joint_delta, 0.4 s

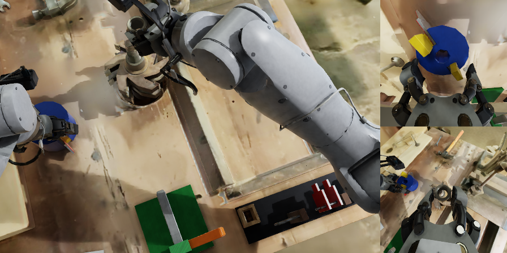R joints -25 -79 47 -82 -49 10 63, 616 21 232, 67 47 -57, 57 -82 -1, 43. L joints 7 -49 -5 -73 3 26 -69, 533 267 53, 17 -1 -98, -7 -100 0, 105. Camera 223 42 798, 30 -9 -95, -29 -96 0

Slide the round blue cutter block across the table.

R470557524451519483506457 L505533510431510456500499
